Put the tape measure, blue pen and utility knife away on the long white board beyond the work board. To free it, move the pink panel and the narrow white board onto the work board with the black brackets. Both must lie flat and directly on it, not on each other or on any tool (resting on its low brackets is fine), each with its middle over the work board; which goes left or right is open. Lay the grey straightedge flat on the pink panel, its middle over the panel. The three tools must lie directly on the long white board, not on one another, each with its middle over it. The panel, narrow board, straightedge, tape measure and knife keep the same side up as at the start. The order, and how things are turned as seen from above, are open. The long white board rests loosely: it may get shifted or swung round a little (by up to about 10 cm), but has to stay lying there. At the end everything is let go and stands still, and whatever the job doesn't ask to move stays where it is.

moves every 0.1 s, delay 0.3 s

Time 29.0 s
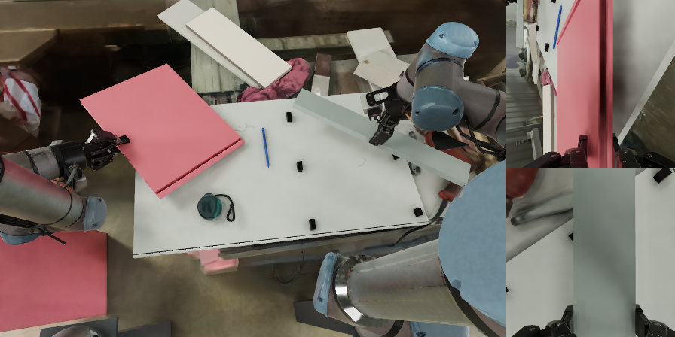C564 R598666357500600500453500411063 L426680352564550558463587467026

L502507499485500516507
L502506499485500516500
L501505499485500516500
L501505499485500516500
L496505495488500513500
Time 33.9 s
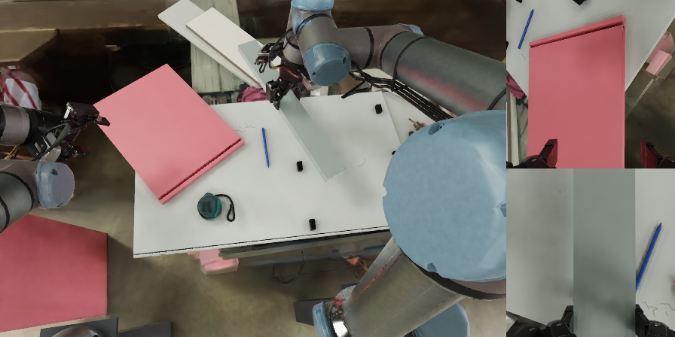C564 R529666381500600501409500458063 L418661345543582538439557445087

R390510477500523500490
R394511472500522500490
R399511468500521500490
R405511466500520500490
R412511464499519500490
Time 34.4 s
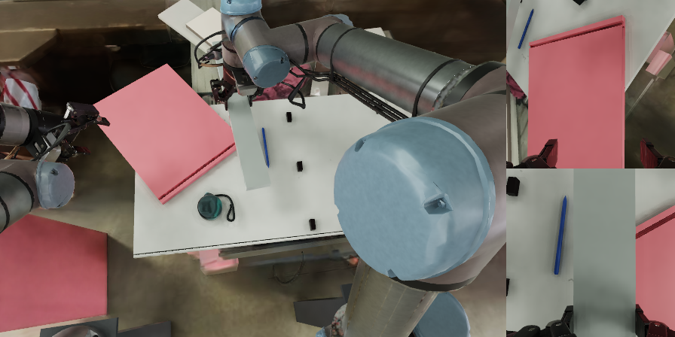C564 R498668378500600501402500480063 L418661345543582538439557445087

R420510464499517500490
R429510465499515500490
R439509468500513500490
R449508472500511500490
R460506477500509500490
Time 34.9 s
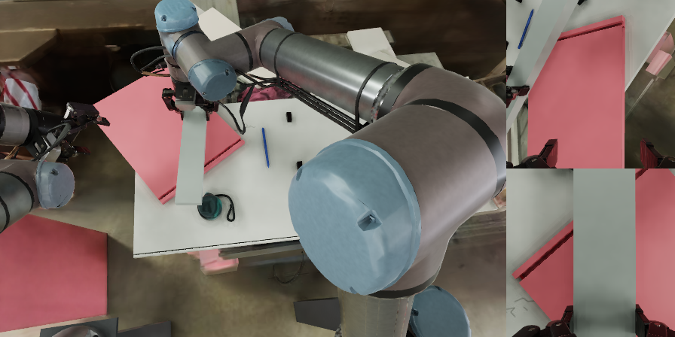C564 R470671368500600500400500500063 L418661345543582538439557445087

R471505483500506500490
R482503489500504500490
R489502494
R494501497
R497501498
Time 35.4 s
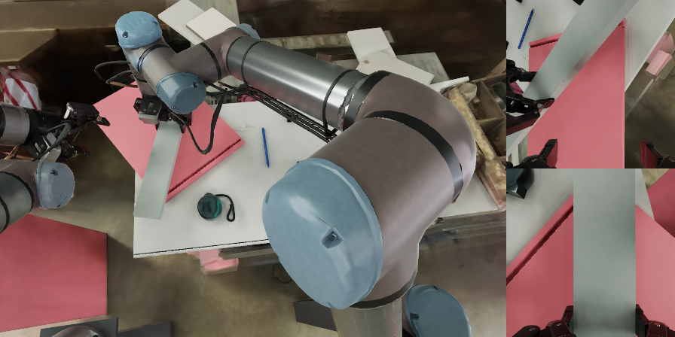C564 R456674360500600500401500511063 L418661345543582538439557445087

hold
hold
hold
hold
R499506500
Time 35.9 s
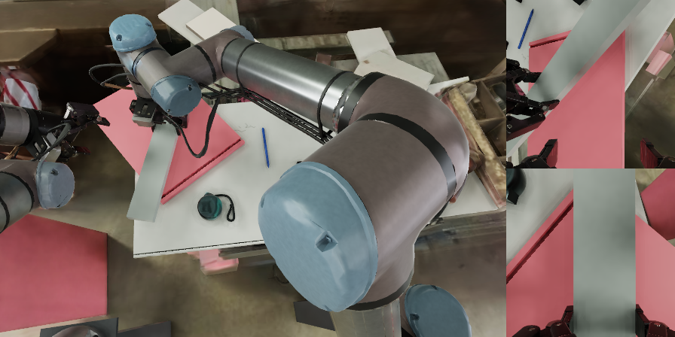C564 R454674359500600500401500512063 L418661345543582538439557445087

R500512500
R500513500
R500517500
R500520500
R500518500
R500519500
R501521500
R501518499
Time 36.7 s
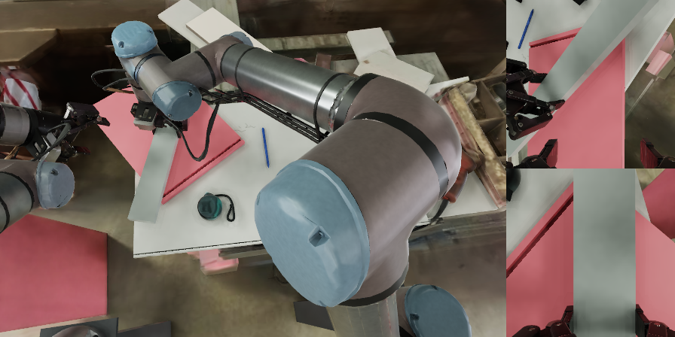C564 R453678359500600500401500512063 L418661345543582538439557445087

R501515499
R501512499
R500509500
R500507500
R500505500500500500524
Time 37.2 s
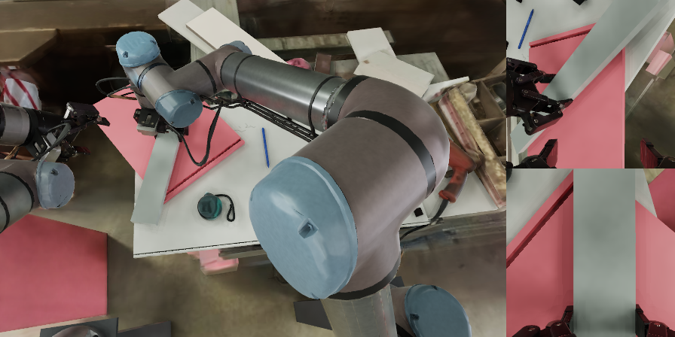C564 R454683359500600500401500513063 L418661345543582538439557445087

R500503500500500500524
R501502500500500500524
R501501499500500500524
R501501499500500500519
hold
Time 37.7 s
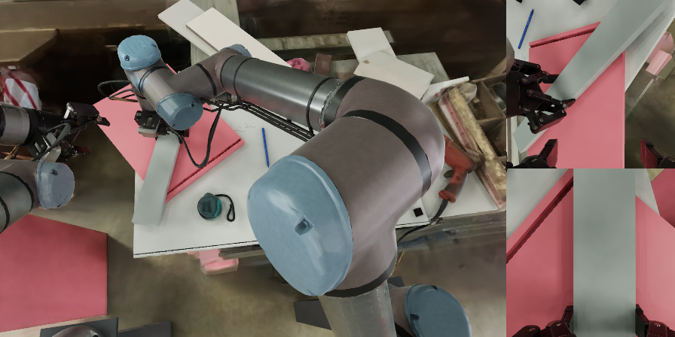C564 R453685359500600500401500513068 L418661345543582538439557445087

hold
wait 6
R500488501
R500478500
R500468500
R499461501
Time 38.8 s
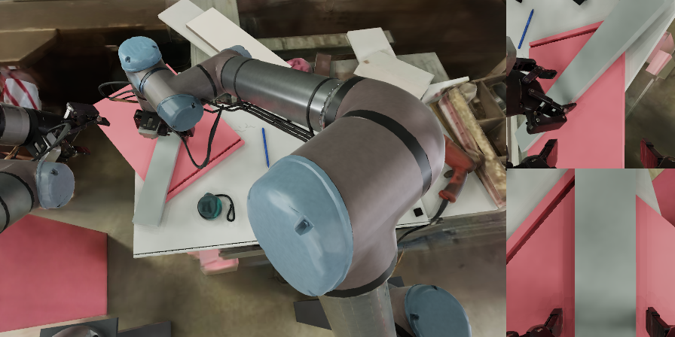C564 R454685359500600500401500513087 L418661345543582538439557445087

R499458501500500500460
R499457501500500500460
R499459501500500500460
R500460501
R500470501500500500460
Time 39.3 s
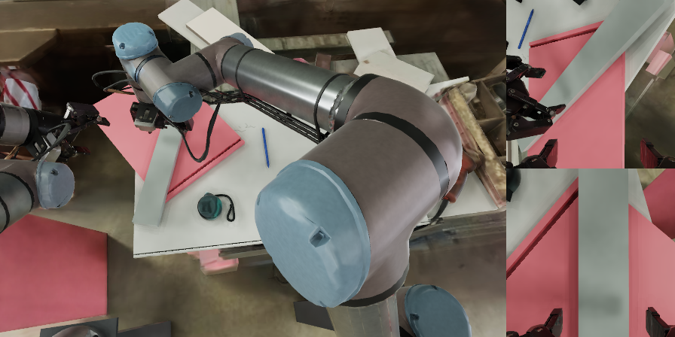C564 R454676359500600500401500513087 L418661345543582538439557445087

R500480501500500500460
R500488501500500500460
R499494501500500500460
R499497501500500500467
R499498501500500500482
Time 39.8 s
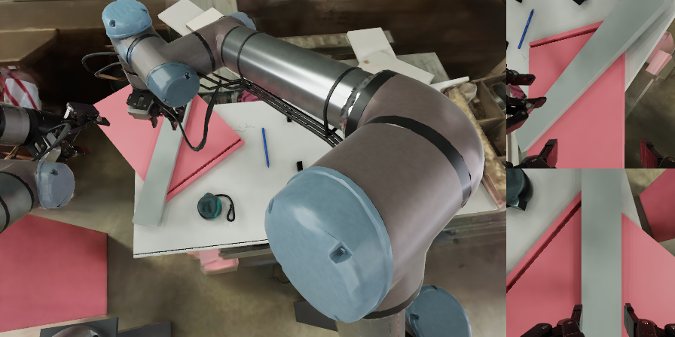C564 R454666359500600500401500513033 L418661345543582538439557445087

R500499501500500500492
R500499501500500500493
hold
hold
R499500505500499501500
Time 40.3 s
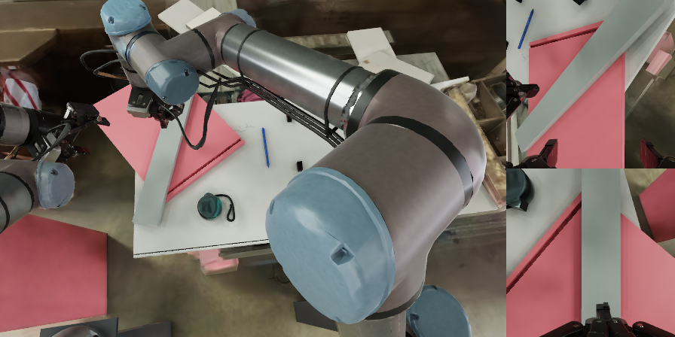C564 R454665359500600500401500513000 L418661345543582538439557445087

R498502518501498503500
R498506539503495506500
R498511565505492509500
R501516591507489512500
R507519616510486514500
R516522638514483516500
R516518612512486512500
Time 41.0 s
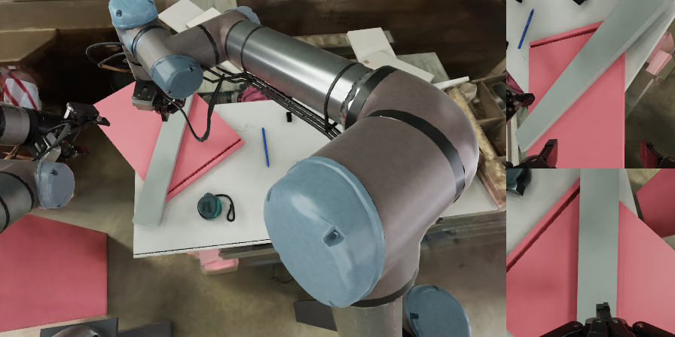C564 R453666370495600503400494508000 L418661345543582538439557445087

R526519623515484512500
R538520634519482512500
R533516608516486509500
R546518622520484509500
R560519630523483508500
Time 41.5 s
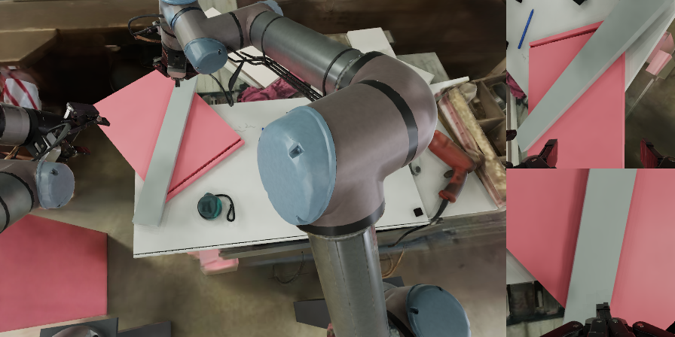C564 R457671403480597513402481492000 L418661345543582538439557445087

R551516604519486506500
R565517613523484505500
R577517615526484503500
R564514590521487501500
R575515593523487500500
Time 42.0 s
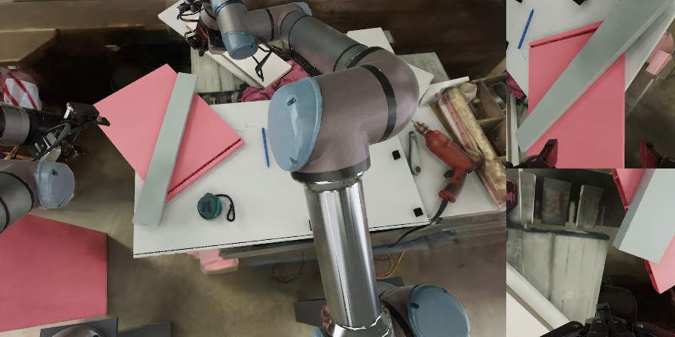C564 R472675439468591528407476471000 L418661345543582538439557445087

R581515589524487498500
R587515587525487497500
R586515580524488496500
R577513565521489496500
R559511547516492496500
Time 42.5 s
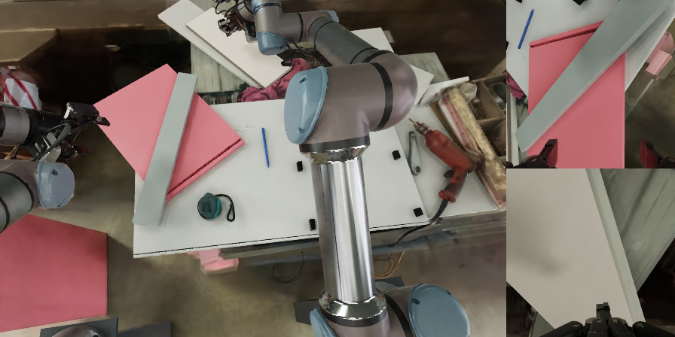C564 R496679471461580545414486452000 L418661345543582538439557445087

R539508530511495497500
R523506517506497498500
R512505509503499499500
R506504504
R503504502
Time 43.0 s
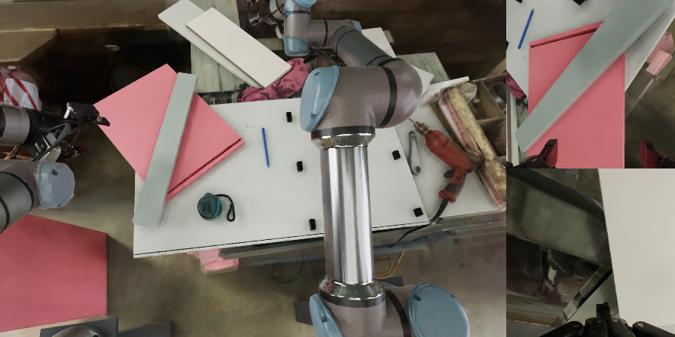C564 R514682486460573555418498443000 L418661345543582538439557445087

R501504501
R501504500
R501504500
R500504500
R500504500
R500504500
R500504500
R500504500
R500504500
R500503500
hold
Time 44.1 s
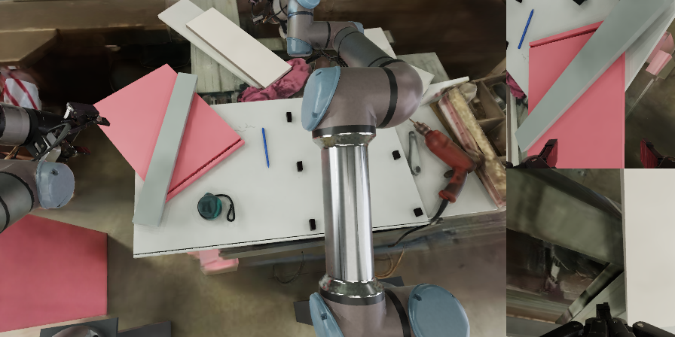C564 R516682488460572557418500442000 L418661345543582538439557445087

hold
hold
hold
hold
R500505499
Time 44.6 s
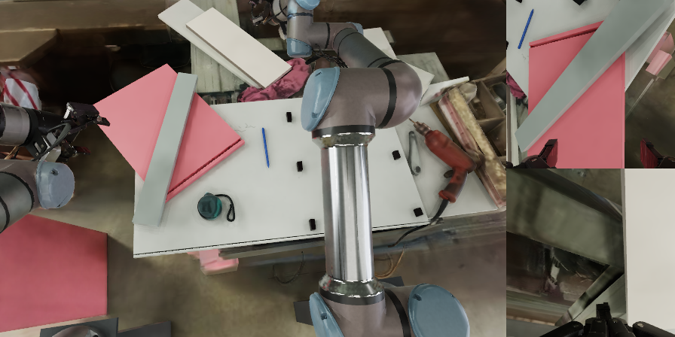C564 R516683488460572556418500442000 L418661345543582538439557445087

R500511499
R500513499
R499519498
R499522498
R499521498
R497522496
R495522494
R496518495
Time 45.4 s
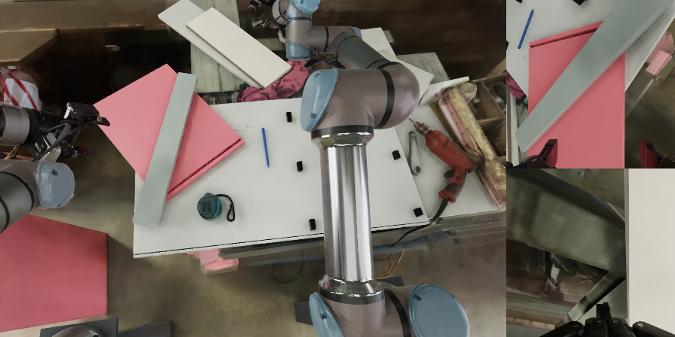C564 R516687488460572557418500442000 L418661345543582538439557445087

R493513492
R490509489
R487506486
R485503485
R485499484
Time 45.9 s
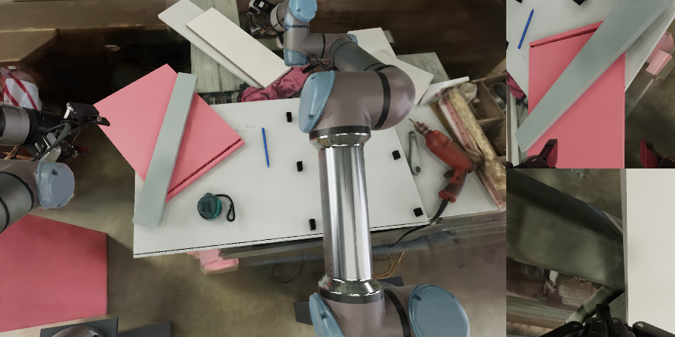C564 R515692487460572557418500442000 L418661345543582538439557445087

R484497484
R483499483
R483499483
R483499483
R483499483
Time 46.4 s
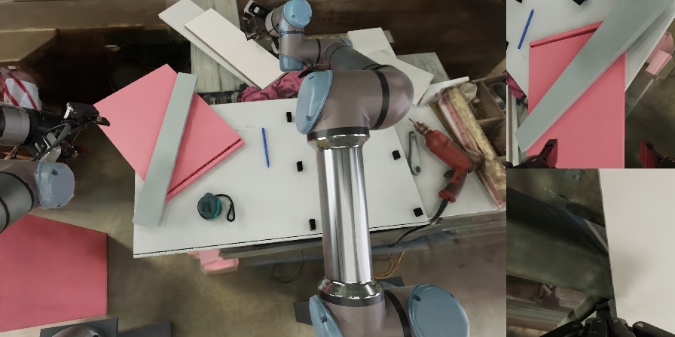C564 R511694483460572557418500442000 L418661345543582538439557445087

R483499483
R483499482
R486498485
R489498488
R492498492
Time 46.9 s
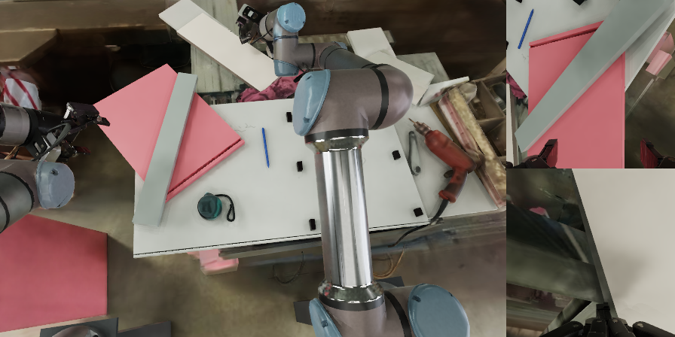C564 R506694478460572557418500442000 L418661345543582538439557445087

R494498494
R498490498
R500483501
R503474503
R505466506
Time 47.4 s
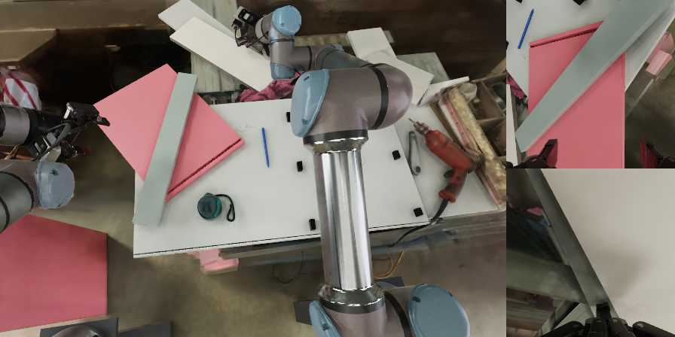C564 R503694475460572557418500442000 L418661345543582538439557445087

R507450508
R508437508
R506426506501500500540
R504418504501500500540
R503435502501500500540
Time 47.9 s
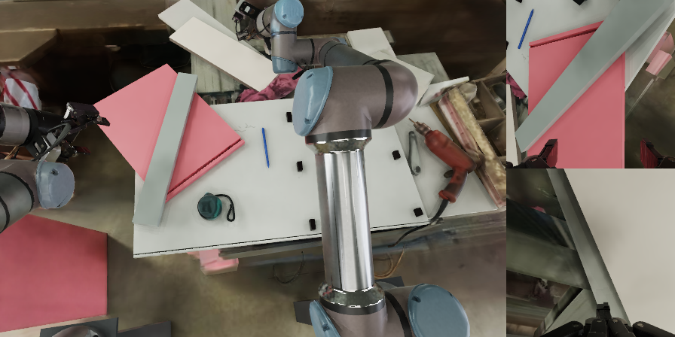C564 R504687476460572556418499442000 L418661345543582538439557445087

R501453501500500500540
R501472501500500500527
R501484500500500500513
R500490500
R500493500
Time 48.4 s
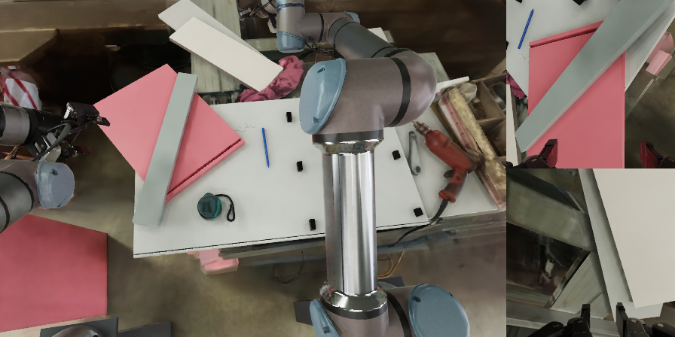C564 R505667477460572556418500442040 L418661345543582538439557445087

R500494500
R500495500
R500496500
R500496500
R500497500
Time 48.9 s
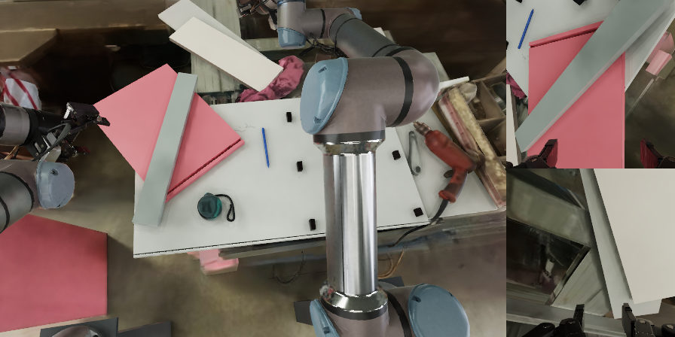C564 R505666477460572556418500442043 L418661345543582538439557445087

hold
hold
hold
hold
hold
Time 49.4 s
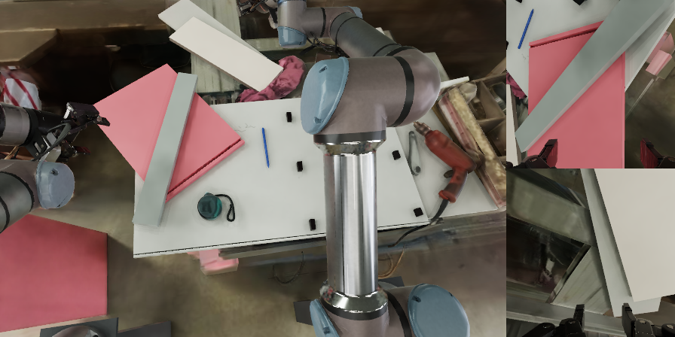C564 R505664477460572557418500442043 L418661345543582538439557445087

R505501500
R520500501500501500500
R542499500499503499500
R570498498498506499500
R598496493498509498500
R625495485497511497500
R603496486498509498500
R619497477497511497500
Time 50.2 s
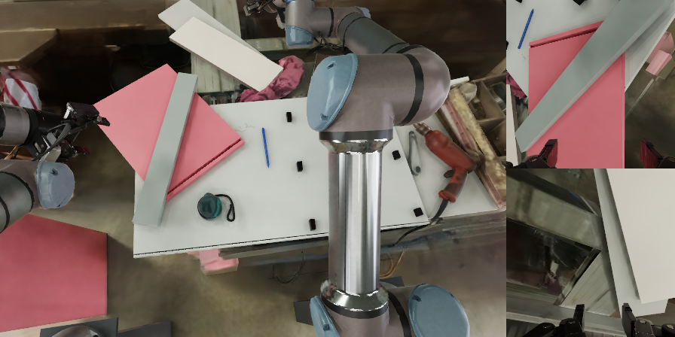C564 R514664477462573557417500444043 L418661345543582538439557445087

R633497465497513497500
R609498469497511498500
R626499454497513498500
R638500438496515498500
R611501446497512498500
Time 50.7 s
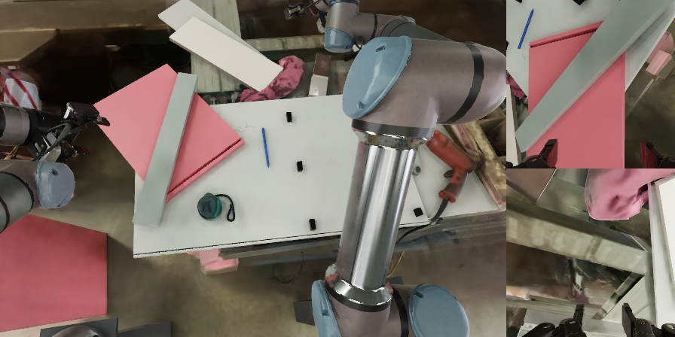C564 R549662472470575559411501454043 L418661345543582538439557445087

R623502429496514498500
R589502444497510499500
R601504425496512499500
R609507405495515499500
R588507420496512499500
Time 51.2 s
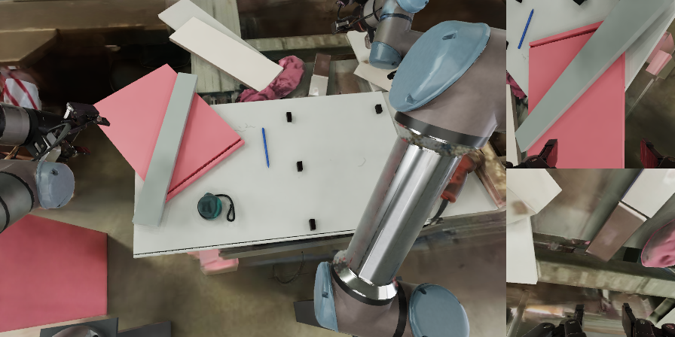C564 R590662453481578560405501468043 L418661345543582538439557445087

R592509402495514499500
R588512388495515499500
R568511408496513499500
R565513395496514500500
R557516388496515500500
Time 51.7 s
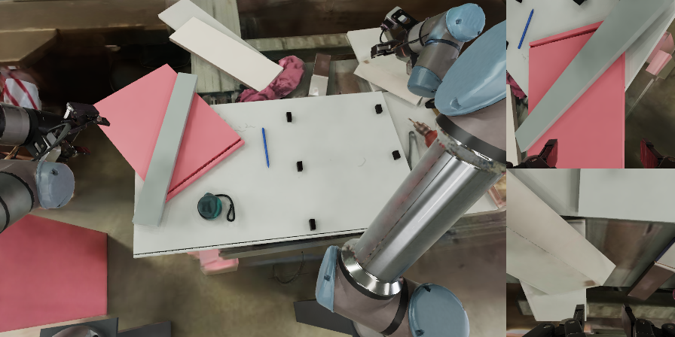C564 R616663431489581558402501480043 L418661345543582538439557445087

R543514410497512500500
R537516403496512500500
R529519401496512501500
R524521398496513501500
R517521401496513501500
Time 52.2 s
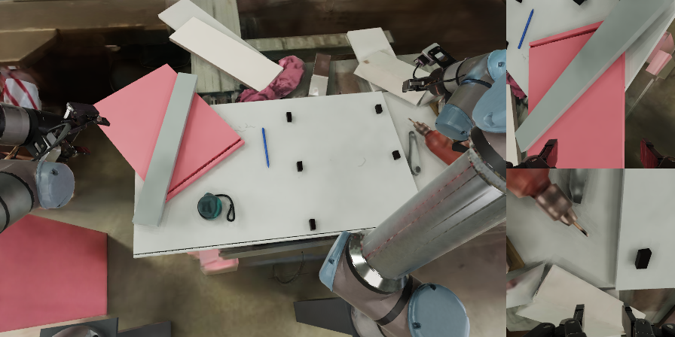C564 R635667400498583556400501494043 L418661345543582538439557445087

R510520412497512501500
R504517428498509501500
R501514448498507501500
R500509466499504501500
R499506481
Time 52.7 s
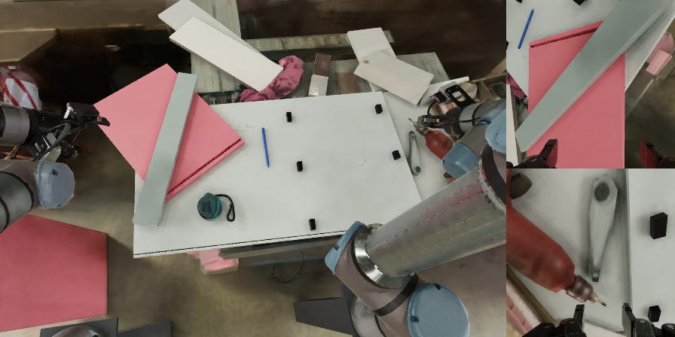C564 R642672371504585553400500507043 L418661345543582538439557445087

R499504490
R499502495
R499502497
R499501499
R499501499
